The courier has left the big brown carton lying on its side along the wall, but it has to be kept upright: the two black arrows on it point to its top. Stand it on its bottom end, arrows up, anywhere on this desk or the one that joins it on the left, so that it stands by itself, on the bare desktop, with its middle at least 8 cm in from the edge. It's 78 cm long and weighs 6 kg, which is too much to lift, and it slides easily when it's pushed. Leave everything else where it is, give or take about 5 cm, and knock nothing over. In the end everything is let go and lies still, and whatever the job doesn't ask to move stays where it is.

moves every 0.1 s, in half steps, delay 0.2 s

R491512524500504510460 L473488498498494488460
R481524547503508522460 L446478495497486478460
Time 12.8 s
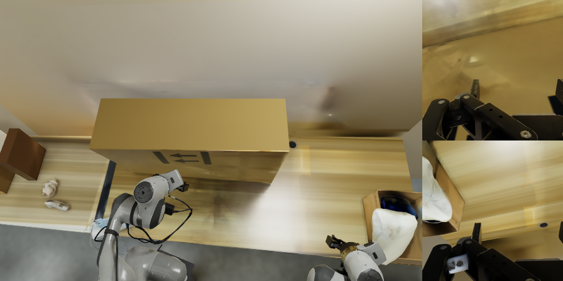C563 R612815298517588545407500535087e545771164 L445819364514589542406498535087e404771220

R483524553502508520460 L441476494497488478460
R486520548502508520460 L449480492498490480460
R479520547503510522460 L448478497495488477460
R481520547502506520460 L446478497496490480460
R485522552502508520460 L446478495498490480460
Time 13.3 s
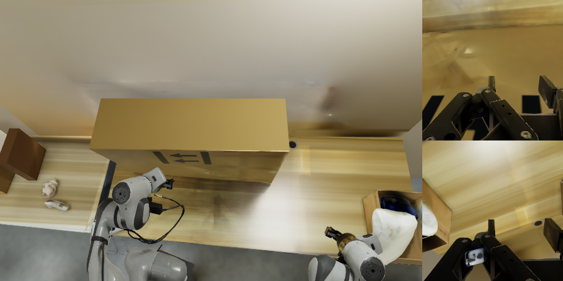C563 R608821308506589545411484542054e551763171 L433814363525587543404515524049e404775217

R480520551503510524460 L444478498497486476466
R482520549502506520468 L444480496497488478476
R482522551502506520477 L446478495496490480486
R480522551503510522486 L447478501495488478500
R480522549502508520495 L443480502496488480500
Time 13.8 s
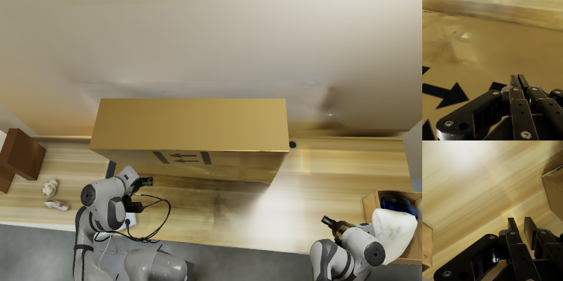C563 R603827320492588547419467548010e560754182 L419808363537582544407535513002e404777216

R482522551502508520500 L443480502498490480500
R480520551503508524500 L442478504497488478500
R482520549502508520500 L440480505497488478500
R483522553502508518500 L442482506496490480500
R481520553503508522500 L443480510495488478500
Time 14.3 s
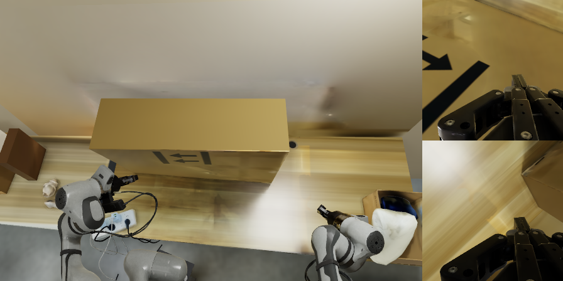C563 R598833333479584549431452554000e568749194 L403803363546575547415552501000e402775217

R480522551503508522500 L439480509495488478500
R483524553504508520500 L439480511497490478500
R479520554504508520500 L437482513497488478500
R479522554504508520500 L436482516497488478500
R483524555502508520500 L436482516495490478500
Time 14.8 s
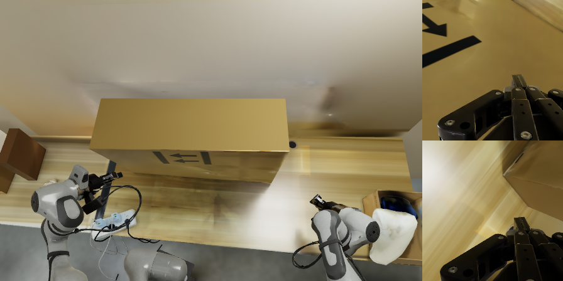C563 R593838345468579553445439558000e574745208 L388798365554567551427567490000e399772222

R479522554502508520500 L434482518495490478500
R479522554502506520500 L431482521497488478500
R487512535502504512500 L460488515499494488500
R487512537503504514500 L463492516498494488500
R480516543504508518500 L450490523496490482500
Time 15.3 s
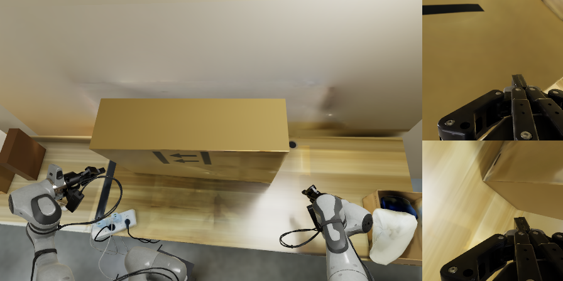C563 R587844358459572556461431560000e576745224 L371794369560557555442579481000e392769229

R478526558503508522500 L431486531497488478500
R476530562502508520500 L442488535497488476500
R475522565505508522500 L448488542497486476500
R478522558504508518500 L455490538498488480500
R476526558503506514500 L469494547498490480500
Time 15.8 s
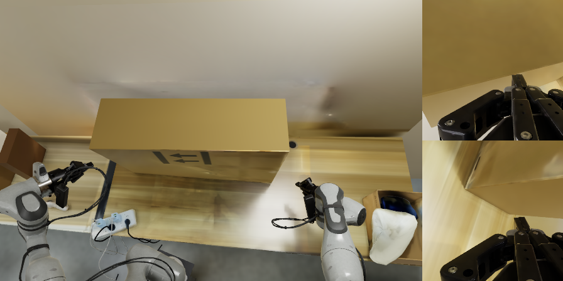C563 R582849370452563560478424561000e574747239 L358792376563548560459587473000e385768237

R474522561502504512500 L481496555495488478500
R474522561502504512500 L486500558496488480500
R476526558501504512500 L500504559499490484500
R475524556502504512500 L513504563499492486500
R477522554502504510500 L522508567499492488500
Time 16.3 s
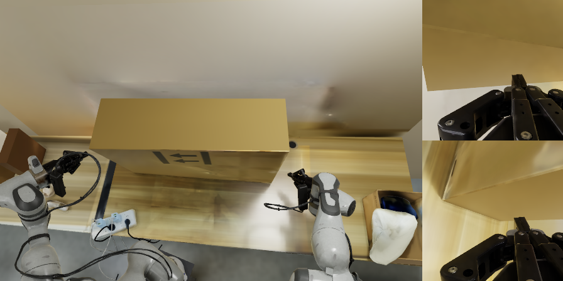C563 R575856384447556564490421561000e571752254 L352791389565538566479592467000e378768246

R486516538501504506500 L514506548498494492500
R488510531501502506500 L511504534499494494500
R489508527501502506500 L512504526499496494500
R488512529501502506500 L517506533
R489512527 L514506530499498496500
